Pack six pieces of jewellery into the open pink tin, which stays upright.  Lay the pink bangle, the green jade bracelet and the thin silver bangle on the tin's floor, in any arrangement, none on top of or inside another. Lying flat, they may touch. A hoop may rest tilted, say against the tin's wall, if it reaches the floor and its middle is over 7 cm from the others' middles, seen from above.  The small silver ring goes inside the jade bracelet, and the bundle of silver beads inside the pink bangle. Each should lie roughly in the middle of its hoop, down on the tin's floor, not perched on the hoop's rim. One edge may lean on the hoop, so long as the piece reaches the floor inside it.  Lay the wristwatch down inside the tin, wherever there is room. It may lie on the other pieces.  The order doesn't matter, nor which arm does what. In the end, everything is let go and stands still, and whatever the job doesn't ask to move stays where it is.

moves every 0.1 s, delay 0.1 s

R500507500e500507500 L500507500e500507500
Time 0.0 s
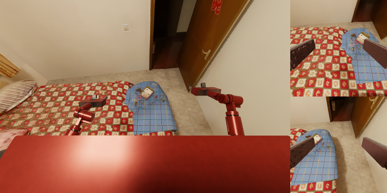C559 R602670377499566575600500501094e607631252 L400684362498567574600499503094e397634237 E500560

R502511502e499514501 L504515499e501514500
R502515502e499516501 L504520499e501516500
R501513502e500518501 L504518499e501519500
R502515503e500520501 L504520499e502520500
R502515502e499518501 L503519499e502518500
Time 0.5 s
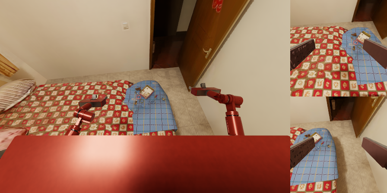C559 R602670376499567575600500501094e607631252 L400683363498567574600500503094e397633237 E500560

R502514502e499517501 L503519499e501518500
R502514502e500517501 L504519499e501518500
R502515502e500517501 L504519499e501518500
R502515502e499518501 L504519499e502518500
R502514503e499518501 L504519499e502518500
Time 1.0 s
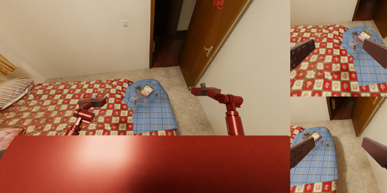C559 R602670376499567575600500501094e607631252 L399683363498567575600500503094e397633237 E500560

R502515503e499517501 L504519500e501518500
R502515502e499517501 L503519499e501517500
R502514502e500517501 L503519499e501518500
R502514502e500518501 L504520499e501518500
R502515502e499518501 L504520499e502518500
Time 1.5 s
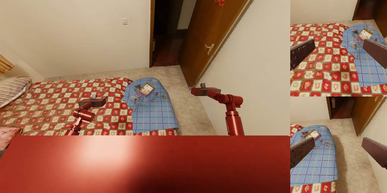C559 R602671376499567574600500501094e607631252 L399683363498567575600500503094e397633237 E500560

R502515502e499517501 L504519499e502518500
R502515502e499517501 L504519499e501518500
R502515502e499517501 L504519499e501518500
R502514502e500517501 L504519499e501518500
R502514502e500517501 L503519499e501518500
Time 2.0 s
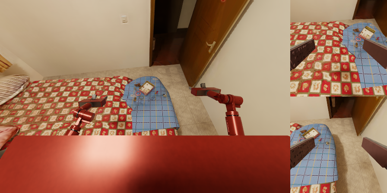C559 R602671376499567574600500501094e607631252 L399683363498567575600500503094e397633237 E500560

R502515502e499517501 L503519499e502518500
R501515502e499518501 L504519499e502518500
R501514502e499518501 L504519500e501518500
R502514503e499517501 L504520499e501518500
R502515503e500517501 L504519499e501518500
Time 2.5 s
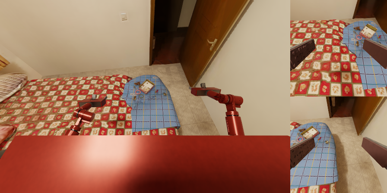C559 R602670376499567575600500501094e607631252 L399683363498567575600500503094e397633237 E500560

R502515502e500517501 L503519499e501518500
R502514502e499517501 L503519499e502518500
R502514502e499517501 L504520499e502518500
R502515502e499517501 L504519499e501518500
R502515502e499517501 L504518499e501518500
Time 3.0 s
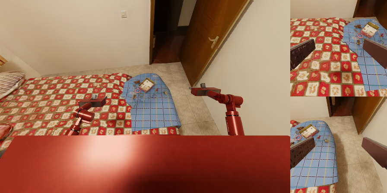C559 R602671376499567574600500501094e607631252 L399683363498567575600500503094e397633237 E500560

R502514502e500517501 L504520499e501518500
R502514502e500517501 L504520499e501518500
R502515502e499518501 L504519499e502518500
R502515502e499518501 L504519499e502518500
R502515503e499517501 L504519499e501518500
